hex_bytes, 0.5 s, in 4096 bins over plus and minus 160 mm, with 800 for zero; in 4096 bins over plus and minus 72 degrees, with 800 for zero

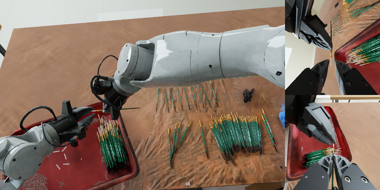R -123 571 286, -50 87 -4, -7 0 100, 4. L -173 576 275, 46 55 69, 4 77 -64, 13. Camera 751, 0 86 51, 100 0 0

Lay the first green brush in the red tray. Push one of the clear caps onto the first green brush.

8008037FD800800800FFF7AE7D46378007FC7FDD58
